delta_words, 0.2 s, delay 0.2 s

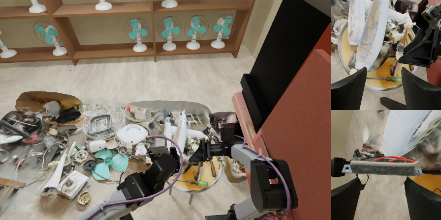R 120 776 374, -92 35 15, 38 83 42, 64. L 14 652 321, 26 41 87, 93 -35 -11, 53. Camera 1482, -1 74 67, 100 2 0

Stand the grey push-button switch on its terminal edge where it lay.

R right 1 up 24 away 1 tipnear 18 cw 8 close 41 L right 47 down 18 near 2 tipaway 9 ccw 3 tipright 5 close 7
